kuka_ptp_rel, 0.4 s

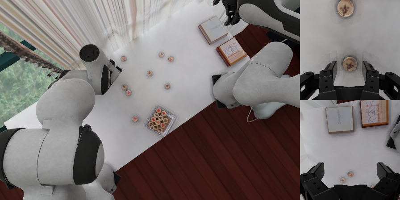R joints -46 -57 -21 -160 -18 104 63, 272 -419 312, 0 1 -100, -99 15 0, 85. L joints 20 20 9 -137 -8 157 82, 394 81 38, 0 0 -100, -35 94 0, 42. Camera 69 54 1061, 10 -8 -99, -56 -83 1

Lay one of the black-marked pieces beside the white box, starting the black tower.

L: PTP_REL {A1 0.63, A2 2.33, A3 -0.68, A4 0.51, A5 -0.77, A6 1.80, A7 0.71}
L: GRIP(37.7)
